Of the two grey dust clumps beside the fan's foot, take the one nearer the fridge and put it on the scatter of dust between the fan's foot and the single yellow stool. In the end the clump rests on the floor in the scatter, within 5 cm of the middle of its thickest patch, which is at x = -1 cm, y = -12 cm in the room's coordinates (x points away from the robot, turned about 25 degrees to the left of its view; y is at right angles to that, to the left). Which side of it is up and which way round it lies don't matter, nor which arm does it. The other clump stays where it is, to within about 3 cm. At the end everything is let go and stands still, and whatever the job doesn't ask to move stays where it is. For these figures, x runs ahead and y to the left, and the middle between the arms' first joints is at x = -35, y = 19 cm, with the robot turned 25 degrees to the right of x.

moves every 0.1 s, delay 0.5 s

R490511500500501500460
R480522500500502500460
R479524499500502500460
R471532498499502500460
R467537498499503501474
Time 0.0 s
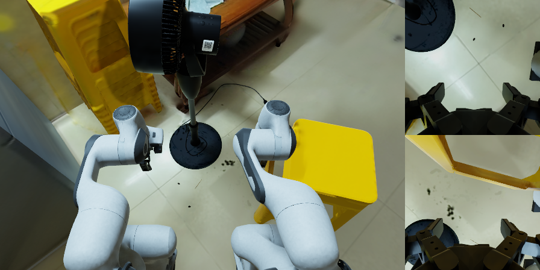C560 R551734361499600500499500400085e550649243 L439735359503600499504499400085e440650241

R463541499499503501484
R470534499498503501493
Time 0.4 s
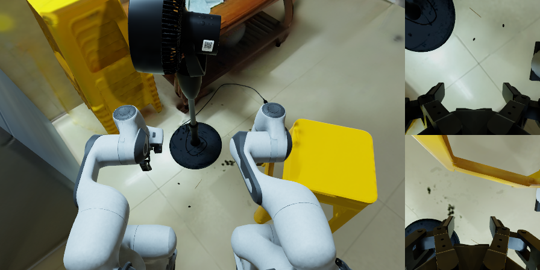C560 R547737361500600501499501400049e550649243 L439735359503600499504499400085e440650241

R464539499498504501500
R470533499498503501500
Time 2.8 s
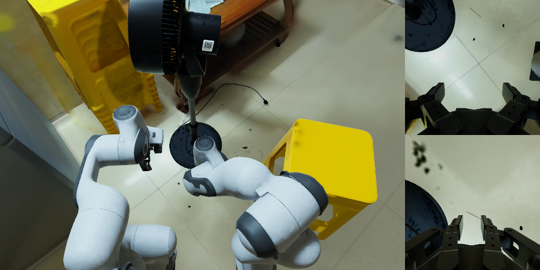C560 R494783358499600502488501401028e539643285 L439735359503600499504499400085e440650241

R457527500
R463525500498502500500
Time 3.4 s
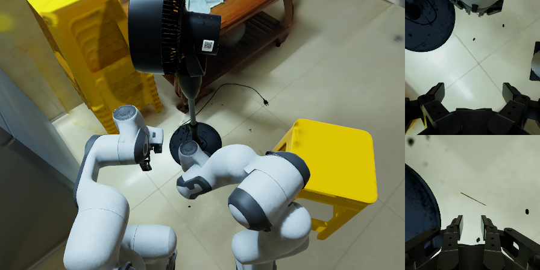C560 R480791358500600502486502401028e535646299 L439735359503600499504499400085e440650241

R481516502499502500500
R484515502
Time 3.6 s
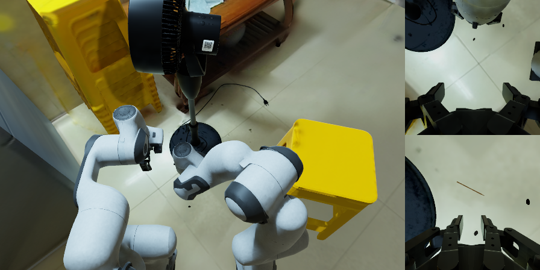C560 R474793357500600501485501401028e533647304 L439735359503600499504499400085e440650241

R486514502
R488513502
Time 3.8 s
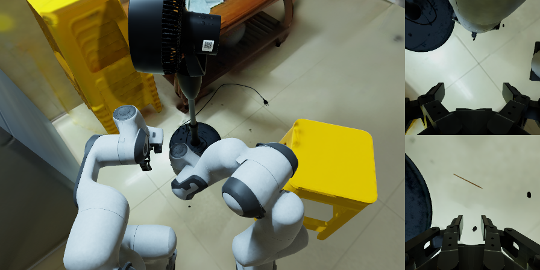C560 R470795357500600501485501401028e531649307 L439735359503600499504499400085e440650241

R488513501
R488513501
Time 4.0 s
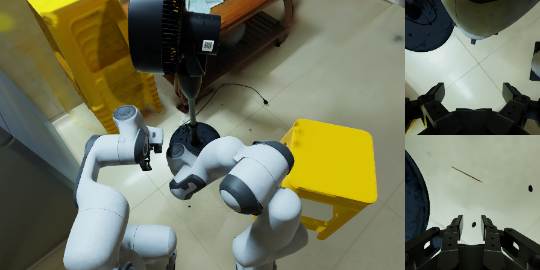C560 R467796357500600500484500401028e530650309 L439735359503600499504499400085e440650241

R490512501
R493511501
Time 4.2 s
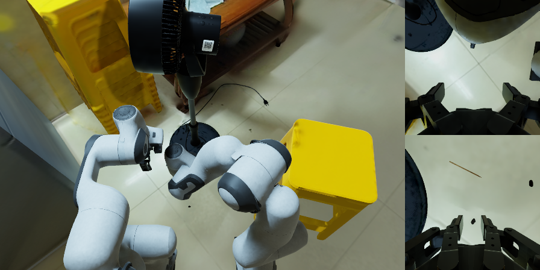C560 R465797357499600500483500401028e529651310 L439735359503600499504499400085e440650241

R495510501
R497509501
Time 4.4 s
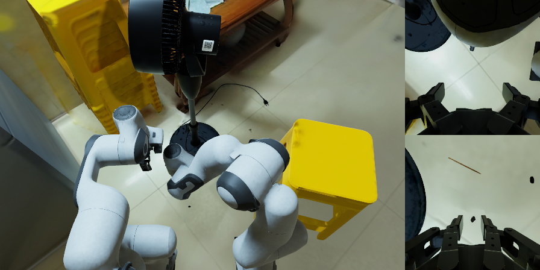C560 R464798357499600500483500401028e528652311 L439735359503600499504499400085e440650241

R498508501
R498508501
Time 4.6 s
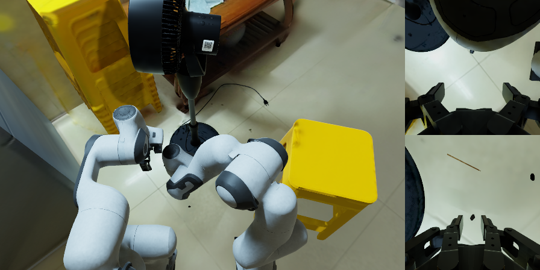C560 R463798357499600500483500401028e528652312 L439735359503600499504499400085e440650241

R497507501
R497506501
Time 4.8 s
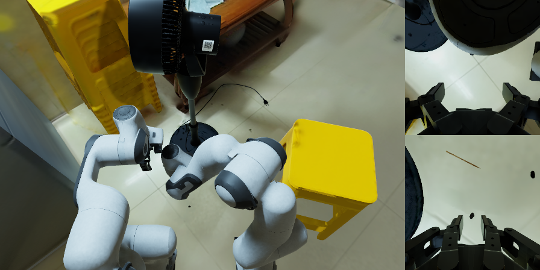C560 R462799357499600500483500401028e528653312 L439735359503600499504499400085e440650241

R498504501
hold
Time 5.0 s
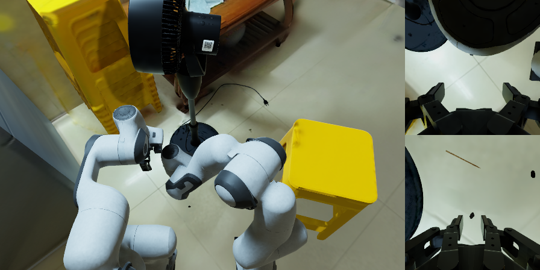C560 R462799357499600500483500401028e527653313 L439735359503600499504499400085e440650241

hold
R501498500
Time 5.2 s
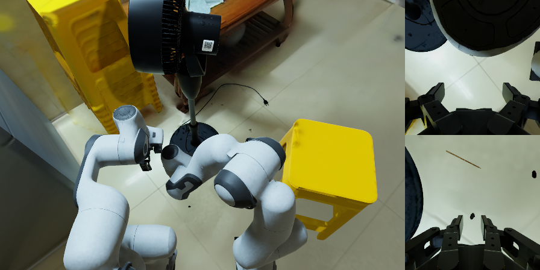C560 R462800357500600500483500401028e527653313 L439735359503600499504499400085e440650241

R501497500
R501497499
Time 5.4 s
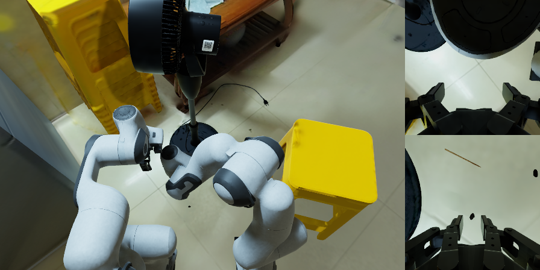C560 R461801357500600500483500401028e526654314 L439735359503600499504499400085e440650241

R501497499
R501497499
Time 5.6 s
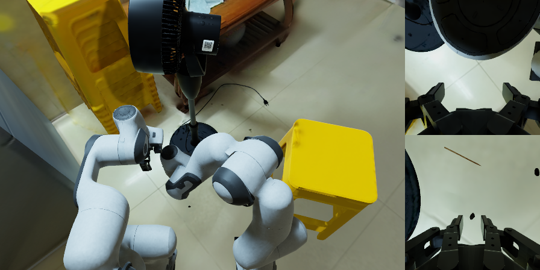C560 R461801358500600499483499402028e526654315 L439735359503600499504499400085e440650241

R501497499
R501497499
R501497499
R500503500500500500494
R499507500500500500494
R498511500500500500494
R498512500
R498515499
R498517499
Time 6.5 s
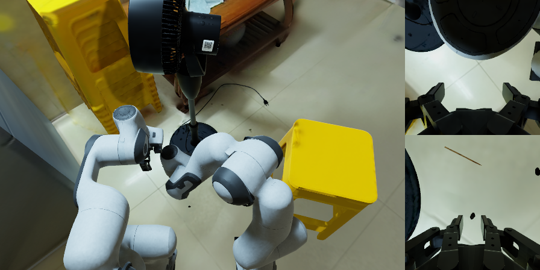C560 R461801358500600499483499402028e526655315 L439735359503600499504499400085e440650241

R499517500
R499517500
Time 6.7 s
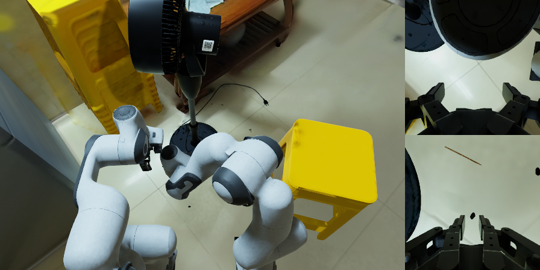C560 R461801358500600500483500401022e526655315 L439735359503600499504499400085e440650241

R498516501
R498515501
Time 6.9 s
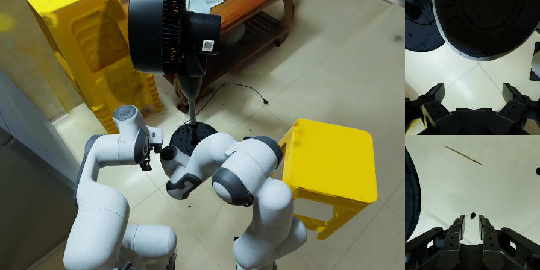C560 R461802358500600500483500401022e526655315 L439735359503600499504499400085e440650241

R497514501
R497512502
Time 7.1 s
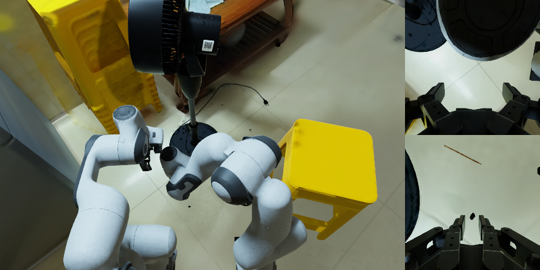C560 R461803358500600501483501401022e525655316 L439735359503600499504499400085e440650241

R497510502
R497509502
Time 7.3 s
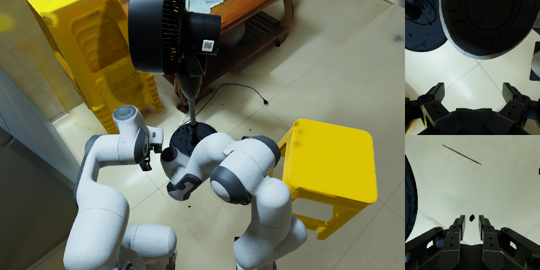C560 R461804357500600500483500401022e525656316 L439735359503600499504499400085e440650241

R497509502
R497509502
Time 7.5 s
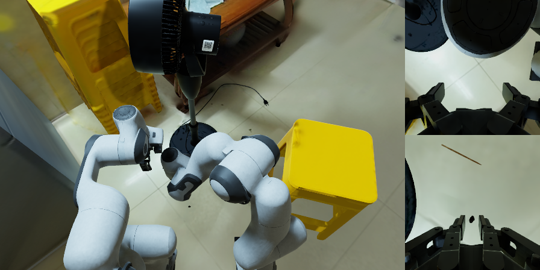C560 R461805357500600500483500401022e524656317 L439735359503600499504499400085e440650241

R497508502
R498507502
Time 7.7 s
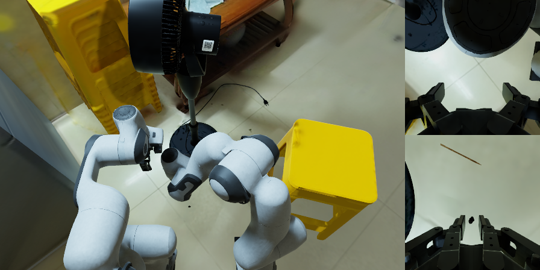C560 R461805357500600500483500401022e524656317 L439735359503600499504499400085e440650241

R498504501
hold
hold
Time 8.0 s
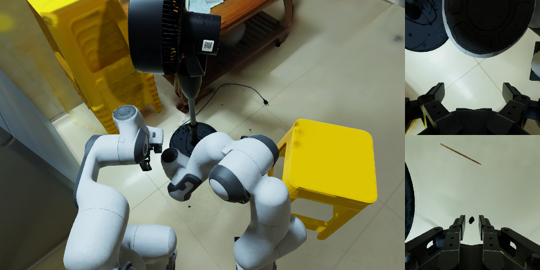C560 R461806357500600500483500401022e524657318 L439735359503600499504499400085e440650241

hold
R499500500500500500478
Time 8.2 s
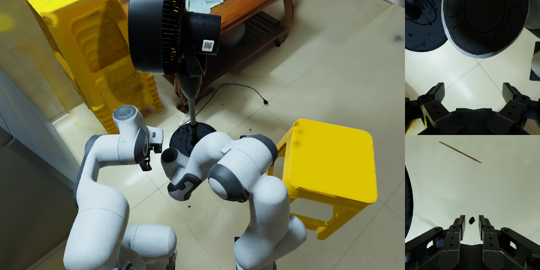C560 R461807358500600500483499402022e523658319 L439735359503600499504499400085e440650241

R499500500500500500478
R499500500500500500479
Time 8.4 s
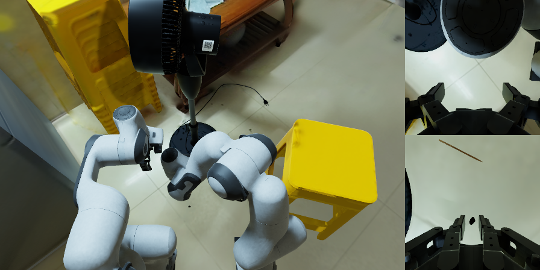C560 R461808358500600499483499402022e523658319 L439735359503600499504499400085e440650241

R501501502500500500491
R502501501500500500493
R502501500500500500493
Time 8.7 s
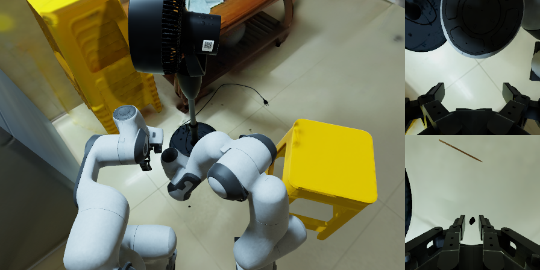C560 R461808358500600499483499401022e523658319 L439735359503600499504499400085e440650241

R502501499500500500493
R502501499
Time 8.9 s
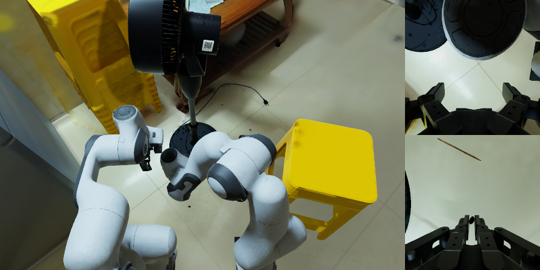C560 R460807357500600500483499401008e523658319 L439735359503600499504499400085e440650241

R502501499
R502501499
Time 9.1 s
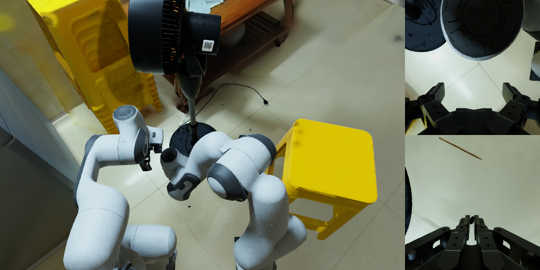C560 R460807358500600500483500402007e523658319 L439735359503600499504499400085e440650241

R502501499
R502493499
R502485499
R512472503
R522459507
R522460506
R520466501
R515476493
R510484487
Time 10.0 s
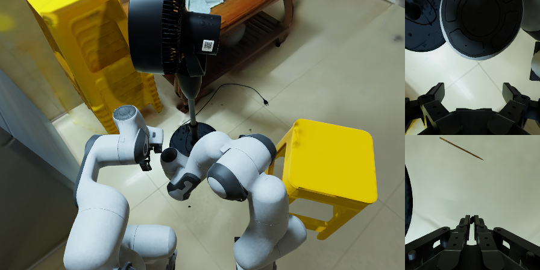C560 R460807358500600500483500402007e523658319 L439735359503600499504499400085e440650241

R506488489
R504489496
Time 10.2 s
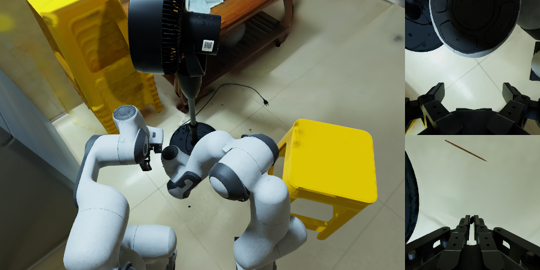C560 R461804360499600500482500402007e525657318 L439735359503600499504499400085e440650241

R503491502
R501495505
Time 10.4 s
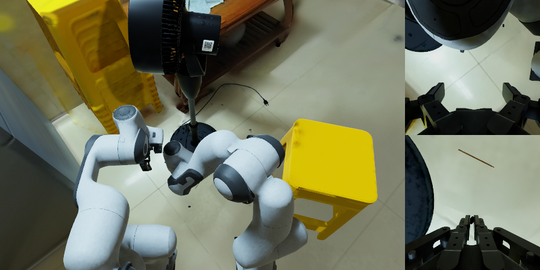C560 R463801363499600501482500402007e528655316 L439735359503600499504499400085e440650241

R500498505
R498501503
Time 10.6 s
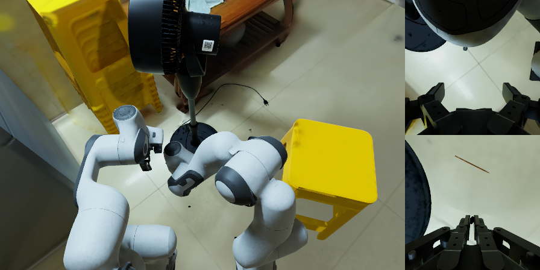C560 R465799359500600499483499401007e528653313 L439735359503600499504499400085e440650241

R498503501
R497503500
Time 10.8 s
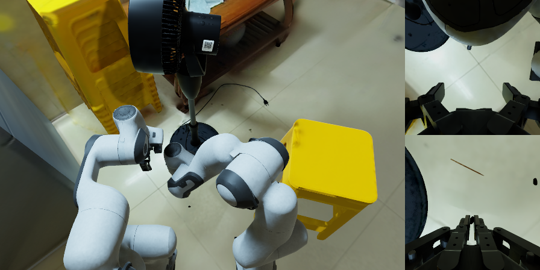C560 R466798359500600499483499401007e529652312 L439735359503600499504499400085e440650241

R497503500
R497503500
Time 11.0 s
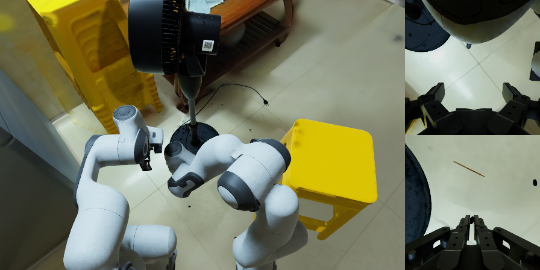C560 R466796360500600500483500401007e530651311 L439735359503600499504499400085e440650241

R497503500
R497503500
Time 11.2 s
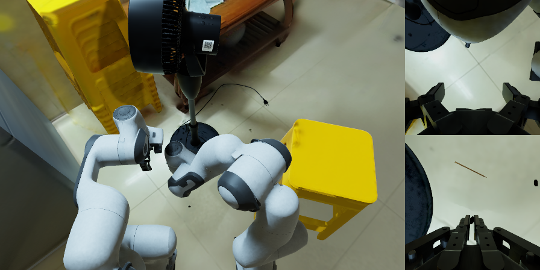C560 R466797360500600500483500402007e530651311 L439735359503600499504499400085e440650241

R497503500
R497503500
R497502501
R497502501
R497501502
R498500502
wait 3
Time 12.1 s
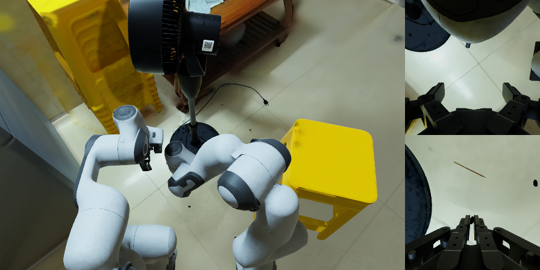C560 R466797359500600500483500402007e530652311 L439735359503600499504499400085e440650241

hold
hold
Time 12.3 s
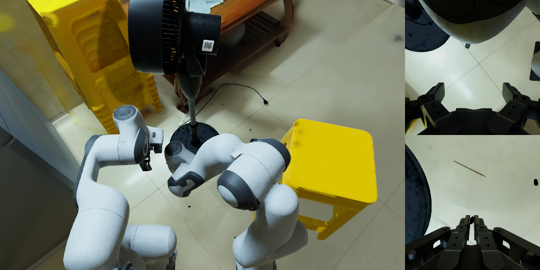C560 R466797360500600499483499402007e529652312 L439735359503600499504499400085e440650241

R515498504
R529495508
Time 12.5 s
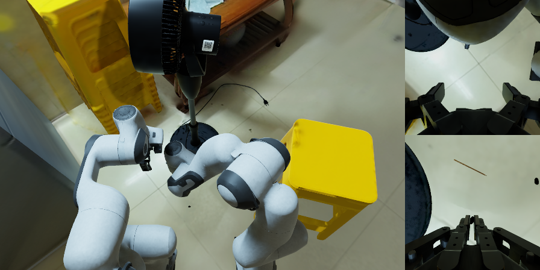C560 R465797360500600500483499402007e529652312 L439735359503600499504499400085e440650241

R543493511
R554490513
R559487512
R548486507
R546485506503500499500
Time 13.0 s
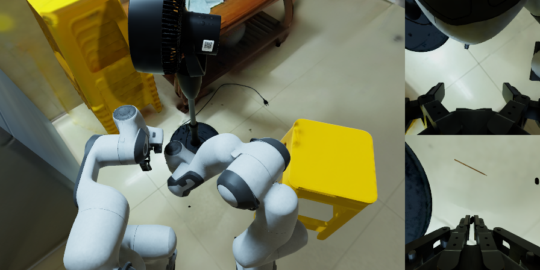C560 R466797361499600499483499402007e530652312 L439735359503600499504499400085e440650241

R546485506503500499500
R550486508
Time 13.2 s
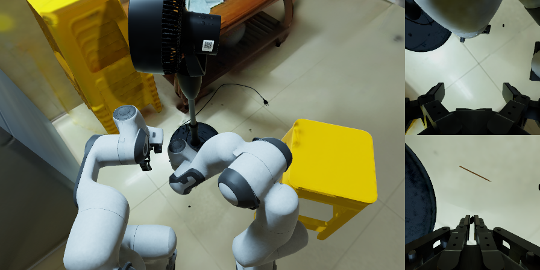C560 R472798363499600497483497402003e532651312 L439735359503600499504499400085e440650241

R543488506
R545490508
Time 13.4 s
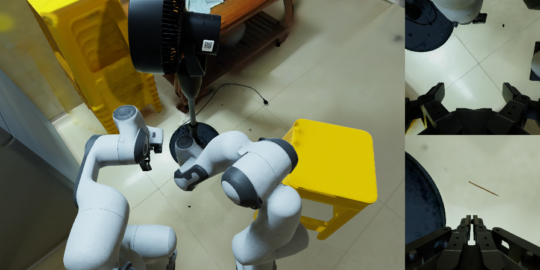C560 R478797365499600497483497402004e533651312 L439735359503600499504499400085e440650241

R546491510
R550492512
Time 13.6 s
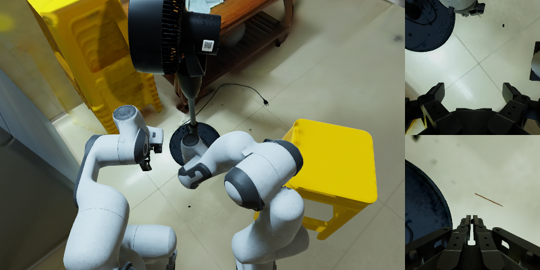C560 R483796367500600497483497402004e535650310 L439735359503600499504499400085e440650241

R542492509
R542493510
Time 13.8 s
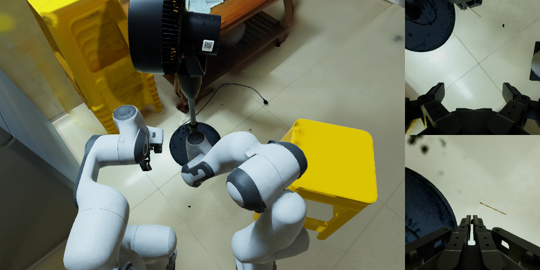C560 R489795369500600498483498402004e537649309 L439735359503600499504499400085e440650241

R542494511
R546495514
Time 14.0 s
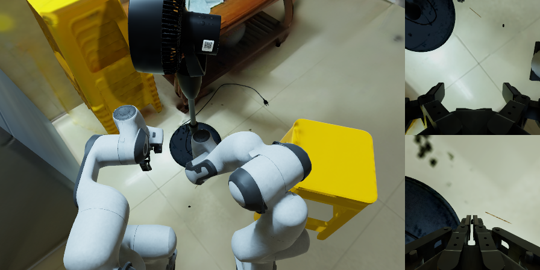C560 R494795371500600498483498402004e538648308 L439735359503600499504499400085e440650241

R538494511
R538499512
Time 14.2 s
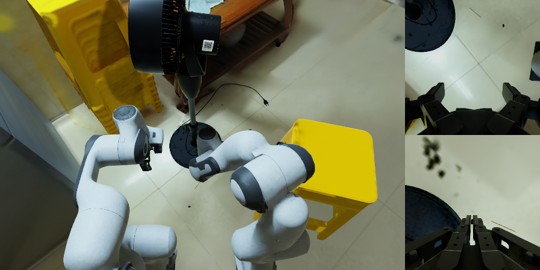C560 R500795374500600498483498402004e540648308 L439735359503600499504499400085e440650241

R538503514
R541508517
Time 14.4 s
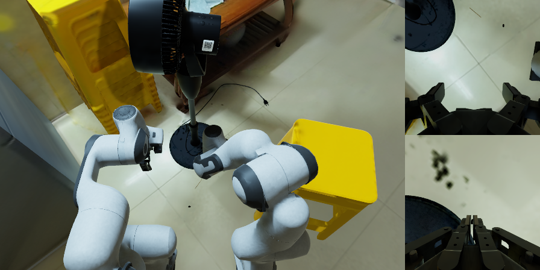C560 R507795377500600498483498402004e542648308 L439735359503600499504499400085e440650241

R532509514
R525519512
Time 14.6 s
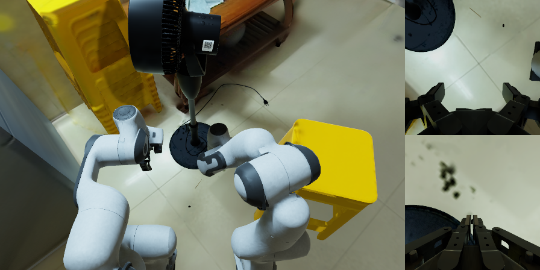C560 R512795379500600498483498402004e543648308 L439735359503600499504499400085e440650241

R518527510
R511530508
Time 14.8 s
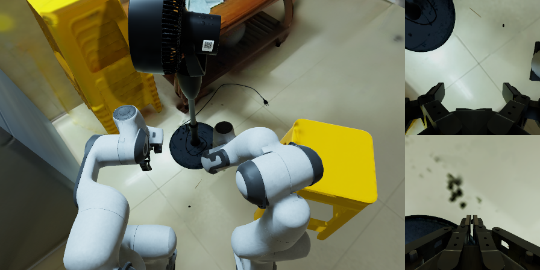C560 R517795381500600498482498402004e544648309 L439735359503600499504499400085e440650241

R508530506
R505523505
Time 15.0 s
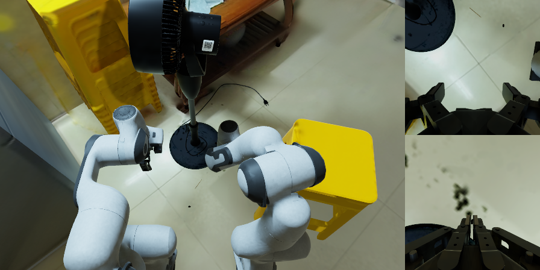C560 R524795383500600499482499402004e546648310 L439735359503600499504499400085e440650241

R503517504
R502509504
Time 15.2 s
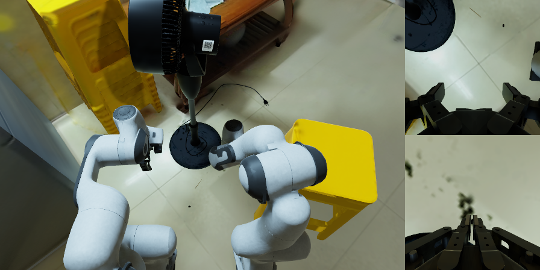C560 R526798385500600499481499402004e547649313 L439735359503600499504499400085e440650241

R502505504
R502502504
